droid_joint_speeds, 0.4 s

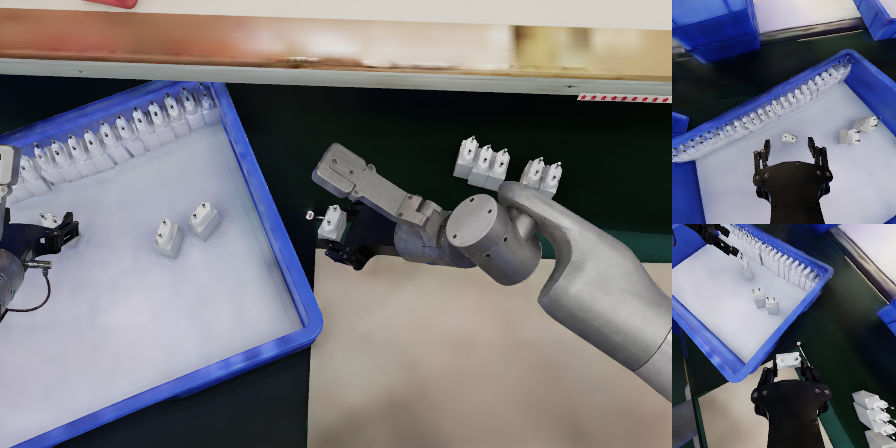R joints 54 38 -68 -104 55 51 11, 433 25 142, 27 61 -75, 91 -41 0, 37. L joints 17 61 -7 -116 -73 48 26, 435 401 129, 67 6 -74, -1 -100 -9, 70. Camera 120 17 1102, 32 1 -95, 3 -100 0

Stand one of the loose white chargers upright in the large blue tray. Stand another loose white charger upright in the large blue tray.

[-0.09, -0.43, 0.05, 0.06, 0.09, 0.21, -0.41, 0.85, 0.00, 0.00, 0.00, 0.00, 0.00, 0.00, 0.00, 0.00]
